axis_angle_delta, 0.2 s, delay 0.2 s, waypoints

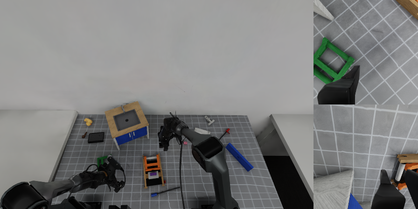R 344 -48 84, -2 23 -97, -99 -10 0, 32. L 166 185 68, 28 -23 -93, -67 -74 -2, 99. Camera -78 -27 965, 63 1 -78, 1 -100 0

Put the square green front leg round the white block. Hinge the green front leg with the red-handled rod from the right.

right position: 6.5 -8.6 0.8; rotation: -0.14 -0.98 -0.13 4.2; gripper: 3.3
left position: 1.3 5.6 0.6; rotation: 0.56 0.19 -0.80 19.3; gripper: 10.0
